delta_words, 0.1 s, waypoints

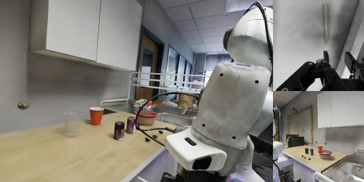R 126 293 262, -14 98 10, 90 17 -39, 36. Camera 464, 1 6 100, 100 -9 0

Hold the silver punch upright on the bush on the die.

R left 3 down 23 away 61 tipnear 4 ccw 3 tipright 6 open 1
